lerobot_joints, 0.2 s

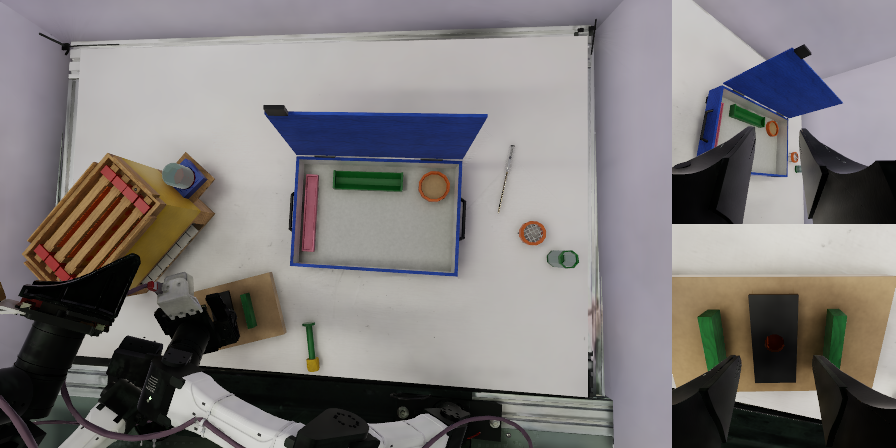R joints 75 130 117 -61 24 54, 176 151 77, 46 13 -88, 29 -96 1, 61. L joints -30 54 66 -23 -13 -61, 295 151 376, 94 -26 -20, 2 -56 83, 36. Camera 327 -194 896, 5 13 -99, 4 -99 -13
{"right_j1.pos": 75.5, "right_j2.pos": 129.7, "right_j3.pos": 117.0, "right_j4.pos": -61.1, "right_j5.pos": 24.3, "right_j6.pos": 53.9, "right_grip.pos": 60, "left_j1.pos": -29.7, "left_j2.pos": 54.3, "left_j3.pos": 65.9, "left_j4.pos": -23.5, "left_j5.pos": -13.0, "left_j6.pos": -60.8, "left_grip.pos": 36}

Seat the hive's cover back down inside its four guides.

{"right_j1.pos": 75.2, "right_j2.pos": 129.3, "right_j3.pos": 116.2, "right_j4.pos": -60.8, "right_j5.pos": 24.9, "right_j6.pos": 54.5, "right_grip.pos": 55, "left_j1.pos": -29.7, "left_j2.pos": 54.3, "left_j3.pos": 65.9, "left_j4.pos": -23.5, "left_j5.pos": -13.0, "left_j6.pos": -60.8, "left_grip.pos": 36}
